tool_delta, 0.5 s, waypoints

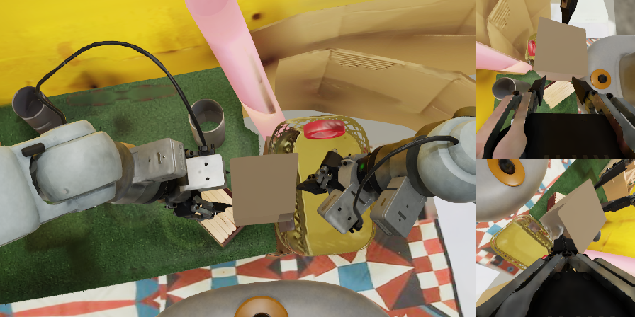R 96 921 156, -54 84 4, -69 -47 55, 0. L -19 920 153, 54 84 5, 11 -1 -99, 50. Camera 1111, 0 98 21, 100 0 0

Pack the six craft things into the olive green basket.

R480440458498501501500 L571524544499502503499
